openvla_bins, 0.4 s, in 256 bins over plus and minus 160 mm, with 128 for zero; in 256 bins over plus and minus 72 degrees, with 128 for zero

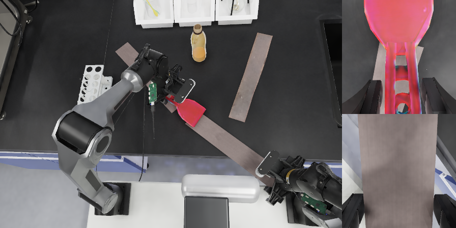R 324 202 774, -1 24 97, 63 -75 19, 64. L -7 -65 838, 18 31 93, -57 80 -16, 35. Camera 834, -14 -35 -93

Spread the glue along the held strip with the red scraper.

128 128 128 128 128 128 62 119 119 124 132 131 127 0
